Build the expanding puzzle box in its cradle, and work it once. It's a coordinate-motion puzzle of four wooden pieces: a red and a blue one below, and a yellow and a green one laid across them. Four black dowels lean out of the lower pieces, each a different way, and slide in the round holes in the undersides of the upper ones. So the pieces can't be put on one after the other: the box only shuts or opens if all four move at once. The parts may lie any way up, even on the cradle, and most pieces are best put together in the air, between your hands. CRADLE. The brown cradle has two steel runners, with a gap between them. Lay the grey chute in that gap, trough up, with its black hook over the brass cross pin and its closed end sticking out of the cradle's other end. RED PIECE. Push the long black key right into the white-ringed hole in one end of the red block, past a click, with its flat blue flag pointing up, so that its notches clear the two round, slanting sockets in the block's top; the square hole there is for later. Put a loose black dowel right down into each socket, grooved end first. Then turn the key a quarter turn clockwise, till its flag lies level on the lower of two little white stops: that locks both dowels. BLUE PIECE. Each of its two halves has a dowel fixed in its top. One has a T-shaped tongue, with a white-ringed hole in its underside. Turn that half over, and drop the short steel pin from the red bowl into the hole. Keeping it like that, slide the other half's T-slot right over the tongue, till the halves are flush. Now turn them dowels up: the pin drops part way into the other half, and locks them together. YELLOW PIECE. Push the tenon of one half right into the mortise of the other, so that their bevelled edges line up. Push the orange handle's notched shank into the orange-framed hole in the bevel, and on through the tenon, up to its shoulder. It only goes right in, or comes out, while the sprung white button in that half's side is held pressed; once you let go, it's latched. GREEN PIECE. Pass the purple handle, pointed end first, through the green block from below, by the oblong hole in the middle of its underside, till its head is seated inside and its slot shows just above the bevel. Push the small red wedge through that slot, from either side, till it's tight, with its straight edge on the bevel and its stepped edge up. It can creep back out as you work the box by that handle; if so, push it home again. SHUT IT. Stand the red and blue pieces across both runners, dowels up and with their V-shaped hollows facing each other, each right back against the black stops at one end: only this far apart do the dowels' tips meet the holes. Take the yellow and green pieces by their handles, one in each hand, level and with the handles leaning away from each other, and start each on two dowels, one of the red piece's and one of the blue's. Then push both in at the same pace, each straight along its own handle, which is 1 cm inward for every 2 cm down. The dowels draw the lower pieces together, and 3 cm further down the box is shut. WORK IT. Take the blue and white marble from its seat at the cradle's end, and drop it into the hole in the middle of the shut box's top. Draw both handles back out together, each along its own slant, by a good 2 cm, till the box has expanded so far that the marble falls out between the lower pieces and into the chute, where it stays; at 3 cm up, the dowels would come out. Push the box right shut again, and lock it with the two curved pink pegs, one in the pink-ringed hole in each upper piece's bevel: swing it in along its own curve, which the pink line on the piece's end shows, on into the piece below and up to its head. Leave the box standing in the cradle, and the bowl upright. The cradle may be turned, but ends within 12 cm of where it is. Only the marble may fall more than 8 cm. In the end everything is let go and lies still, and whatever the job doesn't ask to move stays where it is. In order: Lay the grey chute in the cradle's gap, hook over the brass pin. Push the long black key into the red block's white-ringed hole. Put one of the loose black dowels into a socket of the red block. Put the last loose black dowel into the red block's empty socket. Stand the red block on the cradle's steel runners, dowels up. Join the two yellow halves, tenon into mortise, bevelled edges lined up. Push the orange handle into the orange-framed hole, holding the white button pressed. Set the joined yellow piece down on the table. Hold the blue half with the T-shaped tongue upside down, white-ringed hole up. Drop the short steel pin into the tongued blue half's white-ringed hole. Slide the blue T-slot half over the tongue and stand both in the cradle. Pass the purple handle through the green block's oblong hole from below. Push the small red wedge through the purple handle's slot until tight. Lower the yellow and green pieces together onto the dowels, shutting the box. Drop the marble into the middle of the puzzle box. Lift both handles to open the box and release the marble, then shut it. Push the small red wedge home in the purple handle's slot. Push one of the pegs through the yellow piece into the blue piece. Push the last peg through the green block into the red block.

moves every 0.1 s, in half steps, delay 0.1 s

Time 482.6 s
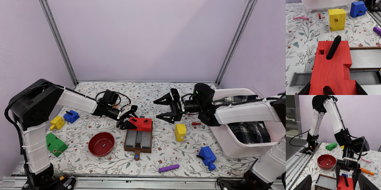C540 R512602348401501489489483598073 L490646363587548489488500401060

L496514500
L497512502
L496510505
L494508510498498501490
L497508511
L500506512499498498490
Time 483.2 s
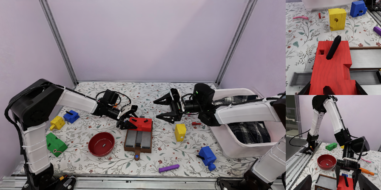C540 R512602348401501489489483598073 L490646363587549489488499401060

L499506514
L499504519
L500504521
L500504521
L499506523
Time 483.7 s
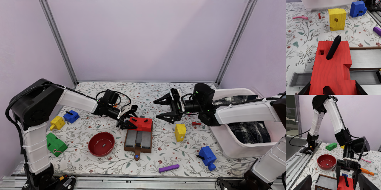C540 R512603348401501489489483598073 L490646363587549488487498401060

L500504525
L500504525
L500504525
L499504523
